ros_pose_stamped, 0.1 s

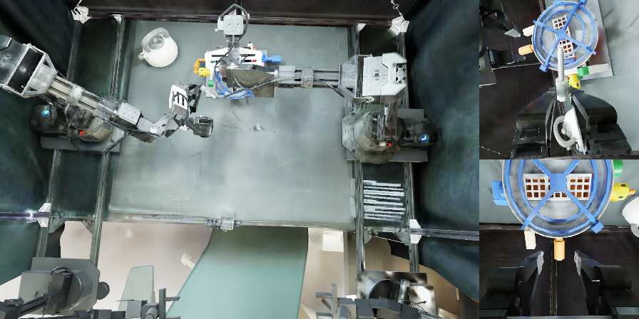R 181 4 207, 71 4 -70, -5 100 0, 41. L 78 104 178, 76 -46 -47, -47 12 -88, 14. Camera -291 -28 1016, 18 0 -98, 4 -100 0
right_pose: {position: {x: 0.1813, y: 0.0038, z: 0.2069}, orientation: {x: -0.022, y: 0.922, z: 0.012, w: 0.385}}
right_gripper: {position: 0.0408}
left_pose: {position: {x: 0.0784, y: 0.1035, z: 0.1781}, orientation: {x: -0.473, y: 0.714, z: -0.467, w: 0.221}}
left_gripper: {position: 0.0139}

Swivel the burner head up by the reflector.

right_pose: {position: {x: 0.1846, y: 0.0039, z: 0.2025}, orientation: {x: -0.023, y: 0.922, z: 0.012, w: 0.387}}
right_gripper: {position: 0.0410}
left_pose: {position: {x: 0.0783, y: 0.1024, z: 0.1792}, orientation: {x: -0.475, y: 0.713, z: -0.468, w: 0.220}}
left_gripper: {position: 0.0000}
